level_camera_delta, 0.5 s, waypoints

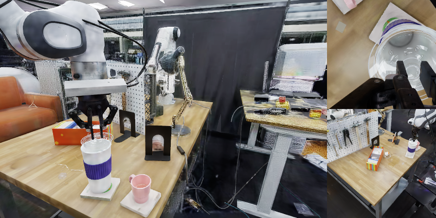R -200 228 453, 0 100 1, -90 1 -44, 22. Camera 438, 1 30 95, 100 -3 0

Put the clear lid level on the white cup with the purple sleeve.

R495509498499500500478
